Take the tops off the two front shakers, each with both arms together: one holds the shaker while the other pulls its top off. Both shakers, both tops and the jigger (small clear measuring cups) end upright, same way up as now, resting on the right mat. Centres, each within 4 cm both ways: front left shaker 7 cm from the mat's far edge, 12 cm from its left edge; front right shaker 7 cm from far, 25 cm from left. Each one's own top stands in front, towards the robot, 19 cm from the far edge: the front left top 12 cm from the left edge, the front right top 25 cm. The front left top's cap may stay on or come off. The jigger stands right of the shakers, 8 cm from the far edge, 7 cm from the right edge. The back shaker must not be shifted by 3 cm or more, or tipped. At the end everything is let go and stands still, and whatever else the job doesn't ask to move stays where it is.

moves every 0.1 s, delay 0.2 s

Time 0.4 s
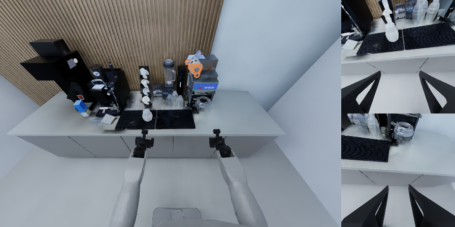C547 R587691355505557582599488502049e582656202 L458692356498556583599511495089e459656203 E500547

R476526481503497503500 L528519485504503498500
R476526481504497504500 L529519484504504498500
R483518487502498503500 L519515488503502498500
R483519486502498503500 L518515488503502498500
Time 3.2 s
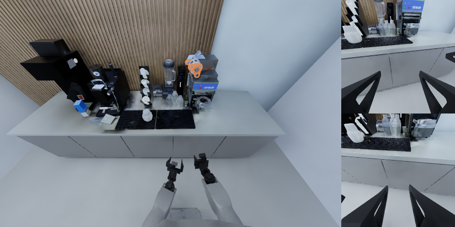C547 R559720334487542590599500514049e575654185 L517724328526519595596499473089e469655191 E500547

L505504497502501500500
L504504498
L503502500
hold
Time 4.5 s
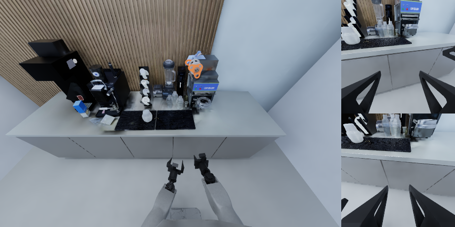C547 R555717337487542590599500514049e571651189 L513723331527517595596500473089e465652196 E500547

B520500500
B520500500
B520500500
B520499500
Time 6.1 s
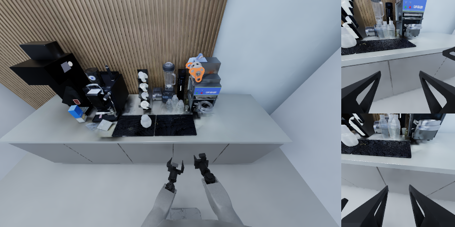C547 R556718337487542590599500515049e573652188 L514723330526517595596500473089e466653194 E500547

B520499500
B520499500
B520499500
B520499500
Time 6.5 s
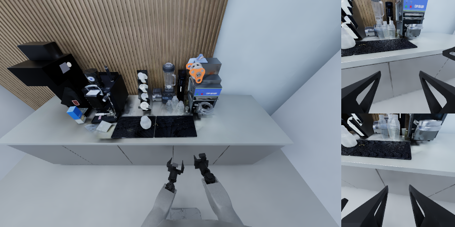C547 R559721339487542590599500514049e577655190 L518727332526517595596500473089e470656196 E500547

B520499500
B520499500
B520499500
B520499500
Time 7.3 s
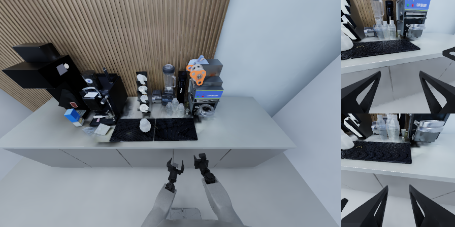C547 R555718338488542590599500513049e571652189 L513723331527517595596500472089e464653197 E500547

B520499500
B520499500
B520499500
B520499500
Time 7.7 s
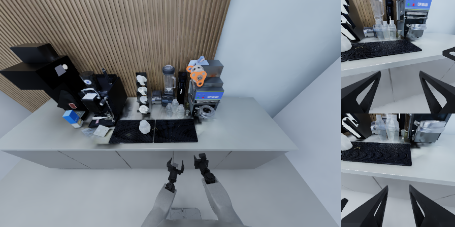C546 R555716338487542590599500514049e573650190 L514722331527517595596500473089e466651196 E500547

B520499500
B520499500
B520499500
B520499501
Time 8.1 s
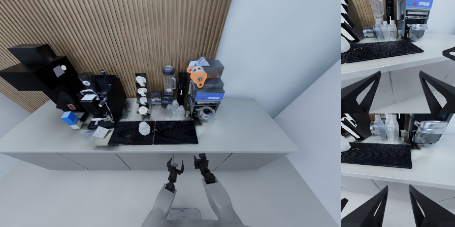C546 R553715337487542590599500515049e571650189 L512721330526517595596500473089e464651195 E500547

B520499501
B520499500
B520499500
B520499501
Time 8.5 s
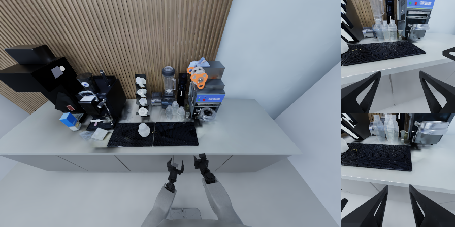C546 R546716339488542590599500514049e562650190 L505722333527517595596500472089e455651198 E500547

B520499500
B520498500
B520498500
B520498501
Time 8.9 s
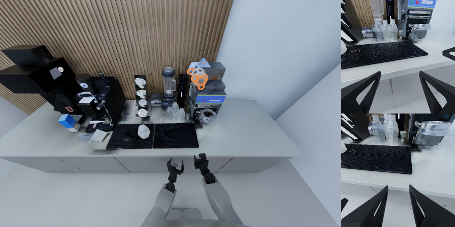C546 R553715337488542590599500513049e568650188 L511721331528517595596500472089e461651196 E500547

B520499501
B520499500
B520499500
B520499501
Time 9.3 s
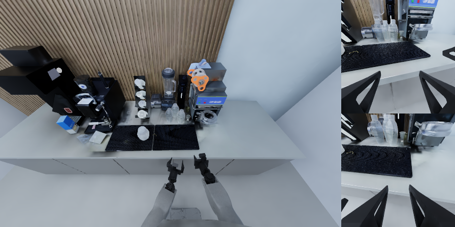C547 R553718337488542590599500513049e569653188 L512724331527517595596500472089e462654196 E500547

B520499501
B520499501
B519499500
B519499500
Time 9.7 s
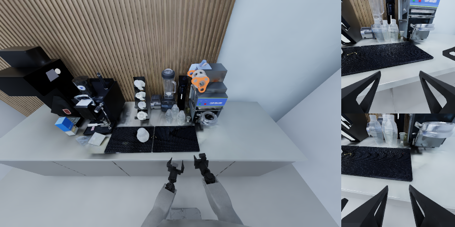C547 R552721335487542590599500514049e568655187 L510727329527517595596500473089e461656194 E500547

B519499501
B520499501
B520499501
B520499501
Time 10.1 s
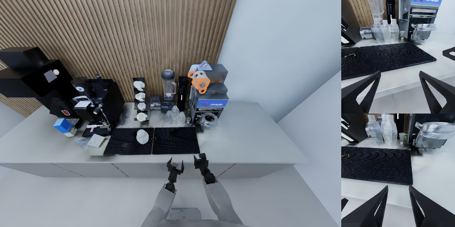C546 R553722340487542590599500514049e570656192 L512727334527517595596500473089e463657199 E500547

B520499501
B520499501
B520499501
B520499501
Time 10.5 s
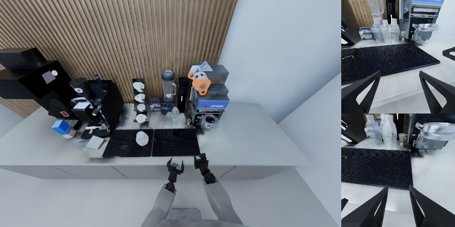C547 R549719338488542590599500513049e564653189 L508724332528517595596500472089e458654197 E500547

B520499501
B520498501
B520498501
B520498501
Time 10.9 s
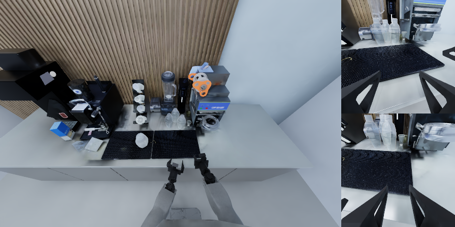C547 R556720339487542590599500515049e574654191 L515726332526517595596500473089e467655197 E500547

B520499501
B520499501
B520499501
B520499501
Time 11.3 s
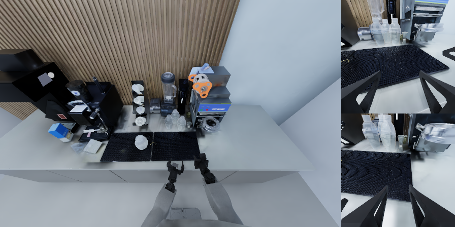C546 R554713337487542590599500514049e571648189 L512719330527517595596500473089e464649195 E500547

B520499501
B520499501
B520499501
B520499501
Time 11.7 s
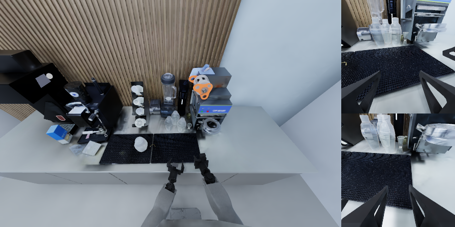C547 R552716335487542590599500514049e568650187 L511722329527517595596500473089e461652194 E500547

B520499501
B520499501
B520499501
B520499501
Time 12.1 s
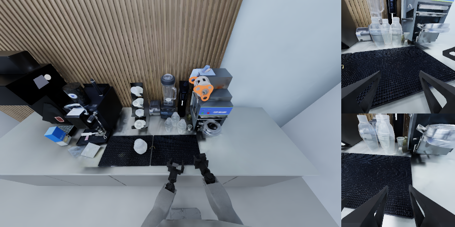C547 R558722338488542590599500513049e573656189 L516728332528517595596500472089e466657197 E500547

B520499501
B520499501
B520499501
B519499501
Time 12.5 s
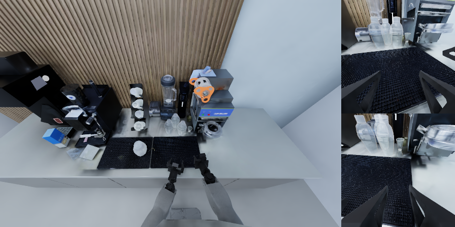C546 R557719338486542590599500515049e575653190 L515725331526517595597500474089e468655196 E500547

B519499501
B519499501
B520499501
B520499501
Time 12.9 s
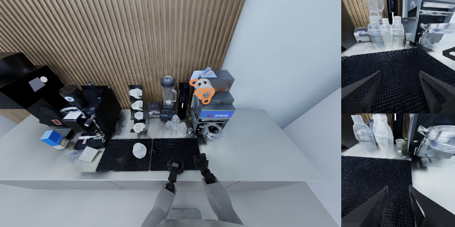C547 R552720334486542590599500515049e570654186 L510726328526517595597500474089e463655192 E500547

B520498501
B520498501
B520498501
B520499501
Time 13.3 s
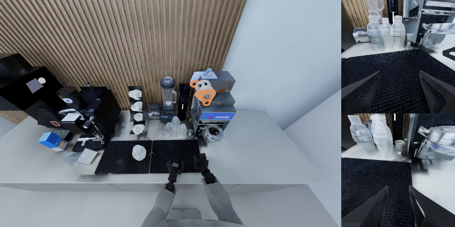C546 R554717338487542590599500514049e571651190 L513723332527517595596500473089e464652197 E500547

B520499501
B520499501
B520499501
B520499501
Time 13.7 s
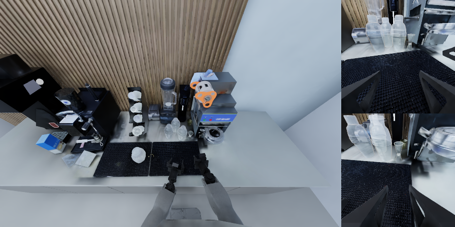C546 R554716338488542590599500514049e570650190 L512722332527517595596500472089e463651197 E500547

B520499501
B520499501
B520499501
B520499501
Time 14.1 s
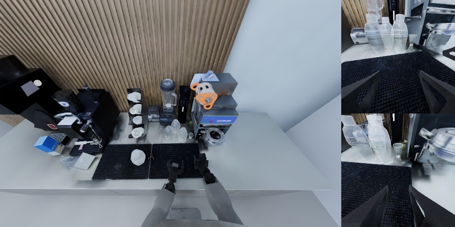C546 R553717336488542590599500513049e568651188 L512722330528517595596500472089e462652195 E500547

B520499501
B520499501
B520499501
B520499501
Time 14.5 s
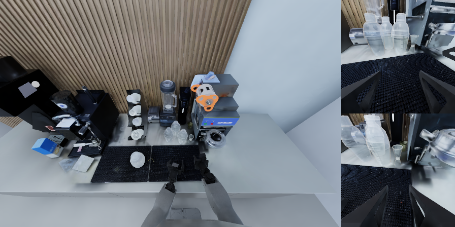C547 R556717336487542590599500514049e573651188 L515723330527517595596500473089e466652195 E500547

B520499502
B520499501
B520499501
B515499501
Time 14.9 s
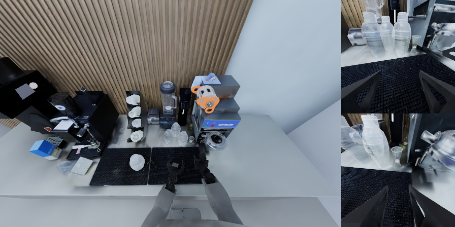C547 R557718333487542590599500514049e573652184 L515724327527517595596500473089e466653191 E500547

B510499501
B505499501
hold
hold
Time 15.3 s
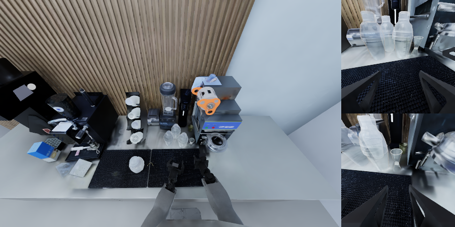C546 R555719336487542590599500514049e573653187 L514725329527517595596500473089e466655194 E500547

hold
R499505508501499500492
R496508517503499500492
R494511529506499501500
R492511536507498501500
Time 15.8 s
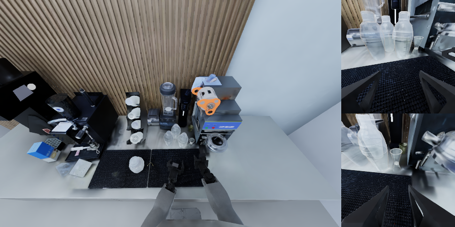C546 R556721338487541590599500514041e572654191 L514725329527517595596500473089e466655194 E500547

R493509527504498501500
R493507527505498501500
R492510531507498501500
R493514524503499501500
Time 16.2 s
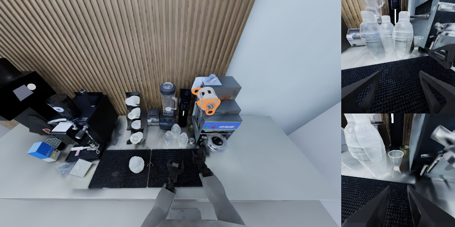C546 R554725348485533593599500516041e571655202 L514725329527517595596500473089e466655194 E500547

R493504527503499501500
R492502527504499501500
R494506521
R494501519e501498523
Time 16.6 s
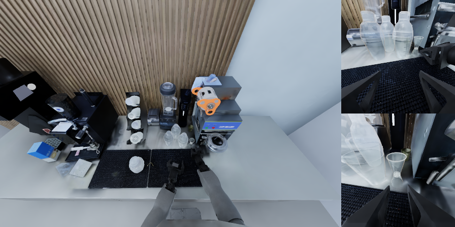C546 R552730358483528595598500518041e569656215 L514725329527517595596500473089e466655194 E500547

R494500516e503498519
R498501514
R503500513501500499500
R502500508
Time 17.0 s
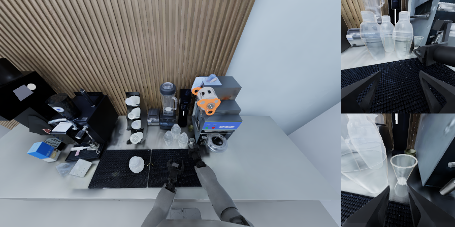C546 R548730364481527594598501519041e568655223 L514725329527517595596500473089e466655194 E500547

R500500506
R500501506
R499502507
R498499509
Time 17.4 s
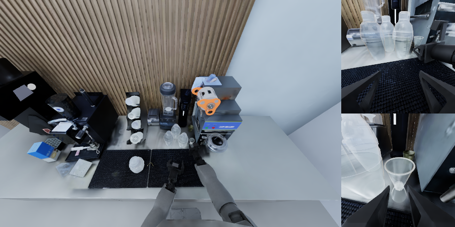C546 R549731367482527595598500519041e568654227 L514725329527517595596500473089e466655194 E500547

R498498509
R497499505
R498500502
hold
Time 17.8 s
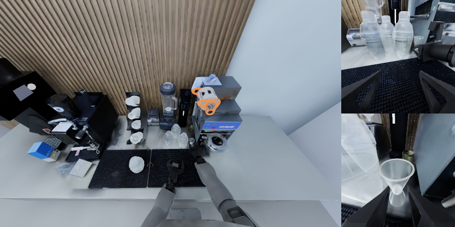C546 R549730370482526595598499519041e568654229 L514725329527517595596500473089e466655194 E500547

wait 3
R499500500500500500494
R499500500500500500494
R499500500500500500488
R500500500500500500488
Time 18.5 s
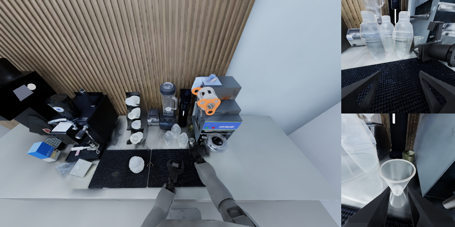C546 R549731370482526595598500519037e568654230 L514725329527517595596500473089e466655194 E500547

R500500500500500500488
R500500500500500500488
R500500500500500500494
R500500500500500500494
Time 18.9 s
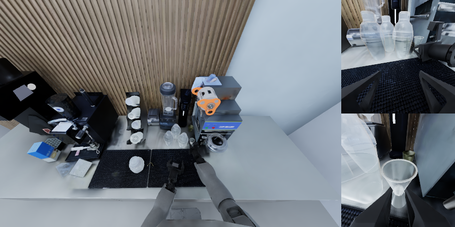C546 R549731370482526595598500519028e568654229 L514725329527517595596500473089e466655194 E500547

R502490498500500500494
R505479496500500500504
R505480482
R506492466
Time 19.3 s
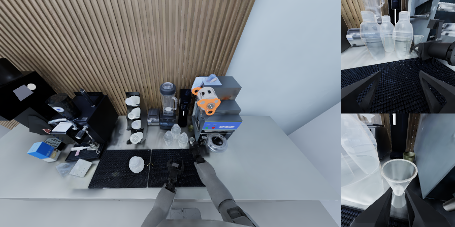C546 R548727370482526595598500519028e568654227 L514725329527517595596500473089e466655194 E500547

R505503465
R503508462 L502501504
R501504462 L505503508
R501499468 L506502510e499502513
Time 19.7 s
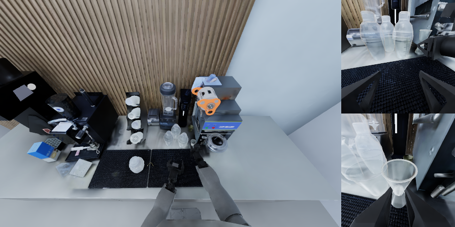C546 R549724358482527595598500519028e571656213 L514725329527517595596500473089e466655195 E500547

R501503466 L508500513e499502515
R501505465 L506500513
R501506468 L501502513
R501513479 L503503513
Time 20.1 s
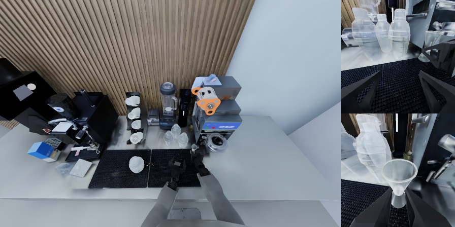C546 R549723346482526595598500518028e572655202 L519726333528517595596500472089e467655199 E500547

R501516489 L505503514499499499500
R501510498 L505500512
R502503501 L504500511
R502500501 L503501511e498501514
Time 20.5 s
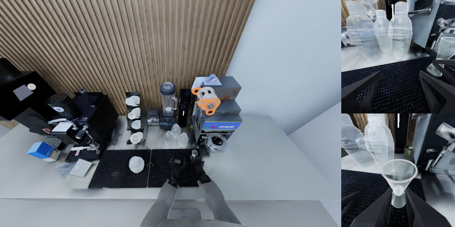C546 R550729339482526595598500519028e573655197 L520727337527517595596500473089e468655204 E500547

L503503510e497501514
L504500508
L499500508
L500502507
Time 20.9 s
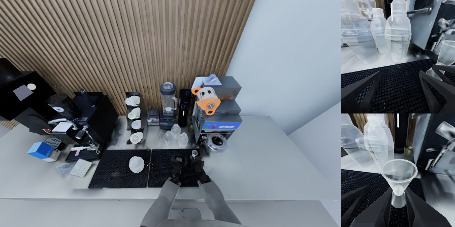C546 R550728340482526595598500519028e573655198 L522728339527518595596499473089e469656207 E500547

L502502507
L503501508
L502499507e498500509
L501499504e496500506
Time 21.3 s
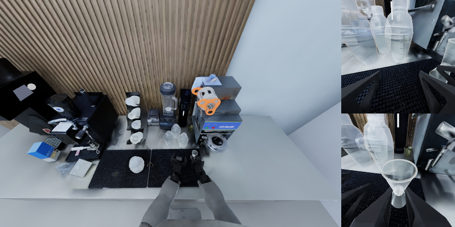C546 R550728340482526595598500519028e573655198 L522729341527518595596499473089e469656210 E500547

L500499502
L496500501
L496501500
L497501500
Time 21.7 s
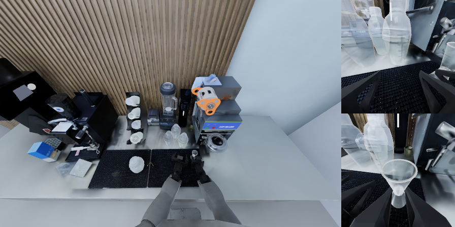C546 R550728340482526595598500519028e573655198 L524728343527517595596499473089e470656212 E500547

L498501501
hold
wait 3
R500500500500500500540
R500500501500500500540
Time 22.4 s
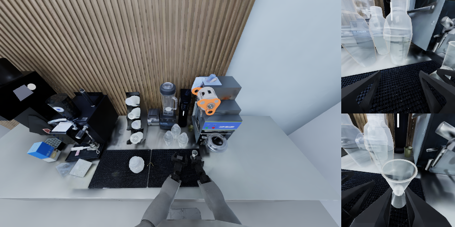C546 R550728340482526595598500519028e573655198 L523729343527517595596499473089e469656212 E500547

R500500500500500500533
R500500500500500500513
hold
hold
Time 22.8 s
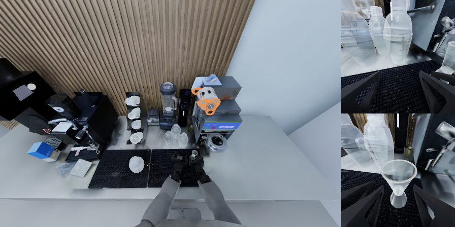C546 R550728340482526595598500519071e573655198 L523729343527517595596499473089e469656212 E500547

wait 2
R501492493
R503484486
R503476479
R505476474
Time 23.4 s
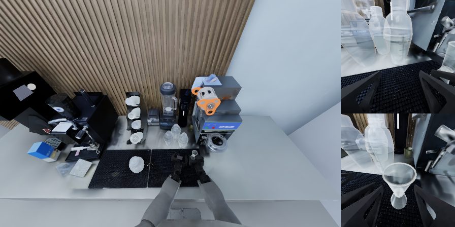C546 R549724339482525595598500519072e573654194 L523729343527517595596499473089e469656212 E500547

R504480477
R500475484 L501501508
R498470489 L503503515
R497464492 L503502520e502499524
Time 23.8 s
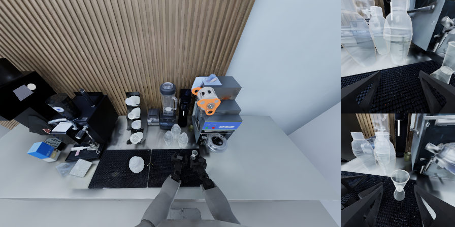C546 R550716331482526595598500519072e576652184 L523729343527518595596499473089e469655213 E500547

R494466498499499500500 L507499525e504498528
R492467502498497499500 L508499527
R491466506498496499500 L506501528
R489470515495492497500 L508501526
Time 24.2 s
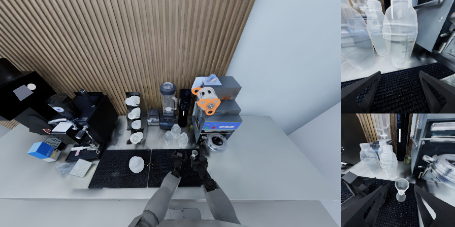C546 R549703330482527594598500519072e578651178 L523731350526518595596499473089e471655221 E500547

R487475522492489496500 L510500525
R492479523495491497500 L509498519
R495480528495491497500 L508498520
R490487530491487496500 L508500523e510490532
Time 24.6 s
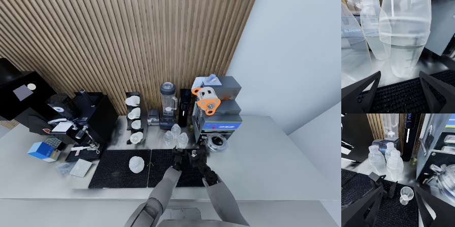C546 R543693335472537589595499530072e582651183 L525732360526518595597500474089e475652232 E500547

R489488534490485495500 L509502523e512488535
R492484540492486495500 L509496525
R492490538493488495500 L507496516
R495495525496493497500 L506497505
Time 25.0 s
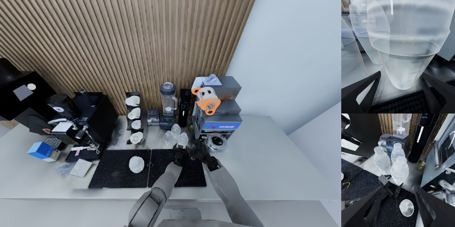C546 R539689345459550577588499548072e589653198 L526733368526518595597500474089e479649242 E500547

R492498525495493497500 L503500498
R491503517494494498500 L501504496
R487507524495494498500 L501504497
R490505529498496498500 L502502498
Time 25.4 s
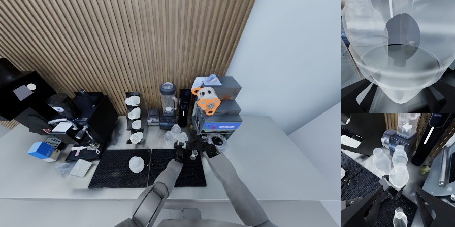C546 R534689355452559565580500560072e593653216 L528731372526517595597500474089e482647247 E500547

R491506522498497499500
R490507516 Le494500503
R489511511 Le493500503
R489511509
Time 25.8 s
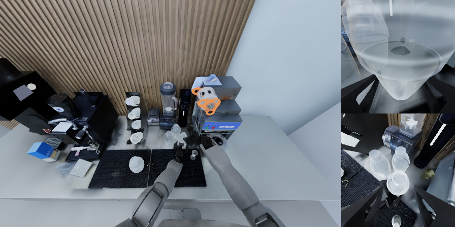C546 R532690364451561562579500562072e592652226 L528732371526518595597499474089e482647247 E500547

R491507509 L495499503
R495503508 L499500501
R495501507
R495503505 L502500499
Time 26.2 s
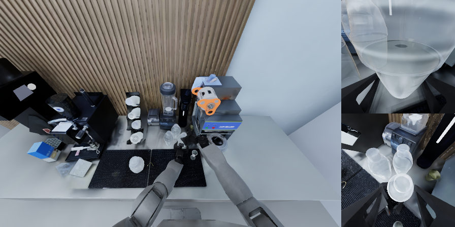C546 R528695367450562561578501562072e589652230 L528732371526518595596499473089e481647247 E500547

R496505505
R495505505
R495504506
R496501505
